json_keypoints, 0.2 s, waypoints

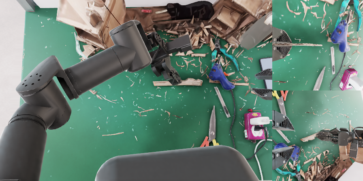R 309 -333 220, 22 61 -76, 94 -34 0, 39. L 360 -129 31, -30 -55 -78, -93 0 36, 7. Camera 155 32 870, 20 0 -98, -1 -100 0
{"right": {"points": [282.1, -405.7, 311.1, 281.1, -322.4, 219.8, 336.8, -342.8, 219.9]}, "left": {"points": [396.4, -63.1, 124.2, 347.8, -129.1, 35.6, 372.6, -129.1, 26.0]}}

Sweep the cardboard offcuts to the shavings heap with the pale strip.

{"right": {"points": [282.0, -405.6, 311.2, 280.8, -322.3, 219.8, 337.1, -342.9, 219.9]}, "left": {"points": [394.3, -64.9, 123.9, 345.3, -130.8, 35.4, 368.5, -130.7, 26.1]}}
